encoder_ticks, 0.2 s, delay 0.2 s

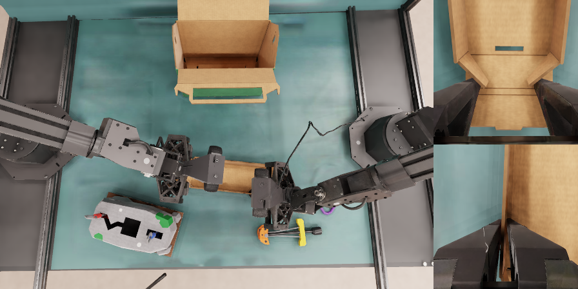R joints 29 10 42 -55 18 82, -137 -100 23, 2 53 -85, 100 -6 -1, 2. L joints -13 14 25 4 43 -11, -80 80 31, 0 -17 -99, -100 9 -1, 46. Camera -137 12 681, 19 -2 -98, 0 -100 2
2374,2159,2521,1423,2253,2982,2,1898,2202,2328,2092,2532,1927,46

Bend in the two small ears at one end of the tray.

2373,2162,2522,1424,2256,2982,0,1907,2236,2281,2089,2544,1939,36
